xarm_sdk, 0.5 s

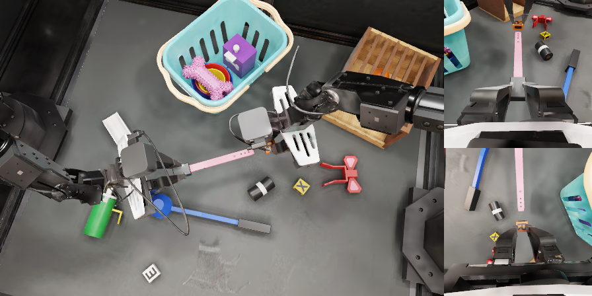R 97 -74 74, -16 29 -94, 87 49 1, 25. L 1 91 72, 41 -71 -58, -86 -50 1, 23. Camera -115 -29 700, 28 8 -96, 24 -97 -1
right.set_servo_cartesian([96.7, -74.0, 73.6, 179.6, -19.2, 119.7])
right.set_gripper_position(302)
left.set_servo_cartesian([1.3, 91.1, 72.2, 179.5, -54.7, -59.5])
left.set_gripper_position(279)

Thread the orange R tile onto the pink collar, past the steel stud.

right.set_servo_cartesian([89.8, -61.7, 73.1, 180.1, -19.9, 119.6])
right.set_gripper_position(0)
left.set_servo_cartesian([1.2, 91.2, 72.2, 179.6, -54.7, -59.6])
left.set_gripper_position(0)
